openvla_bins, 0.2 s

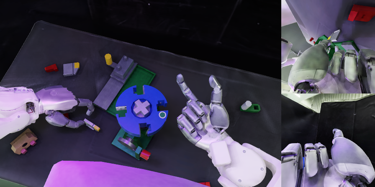R 120 -26 537, -33 -85 -41, 70 7 -71, 74, tips -55 -51 202, -54 -136 203, -21 -75 99, -2 -79 92, 15 -87 82. L -178 78 760, 43 55 71, 49 -81 33, 23, tips -45 81 196, -43 112 197, -20 75 102, 0 77 96, 19 83 84. Camera 796, 0 -40 -92

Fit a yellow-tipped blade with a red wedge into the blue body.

128 128 128 128 128 128 202 128 128 128 128 128 128 128 128 128 128 128 128 128 128 128 122 122 132 129 122 122 67 128 128 128 128 128 128 128 128 128 128 128 128 128 128 128
